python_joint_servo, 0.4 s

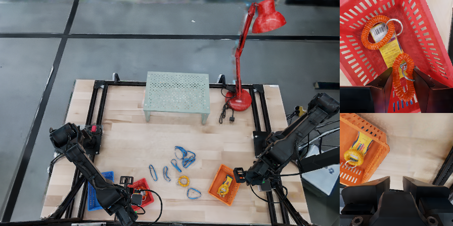R joints 46 67 38 -43 -13 -48, -189 -316 91, -37 7 -92, 6 -99 -10, 19. L joints -48 110 75 -50 -6 -48, -267 214 52, 1 -11 -99, -100 3 -1, 25. Camera -300 40 1019, 43 0 -90, 2 -100 1
right.servo_j([0.801, 1.161, 0.667, -0.748, -0.224, -0.836])
right.gripper.move(0.019)
left.servo_j([-0.838, 1.921, 1.301, -0.874, -0.098, -0.841])
left.gripper.move(0.025)

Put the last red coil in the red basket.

right.servo_j([0.721, 1.280, 0.752, -0.739, -0.205, -0.704])
right.gripper.move(0.021)
left.servo_j([-0.837, 1.919, 1.310, -0.884, -0.099, -0.840])
left.gripper.move(0.052)
